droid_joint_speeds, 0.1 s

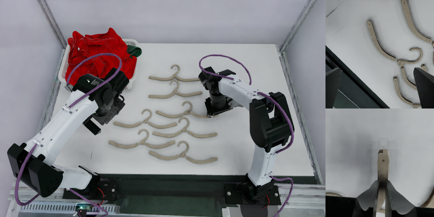R joints 24 110 80 -62 14 103, 320 -171 40, 4 -23 -97, -98 -20 1, 11. L joints -29 77 78 -87 -25 -83, 210 238 193, 24 34 -91, 82 -57 0, 91. Camera -156 15 947, 48 2 -87, 3 -100 -1

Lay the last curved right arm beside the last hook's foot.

[0.00, -0.01, -0.01, 0.00, 0.00, 0.00, 1.00, 0.00, 0.00, 0.00, 0.00, 0.00, 0.00, 0.00]
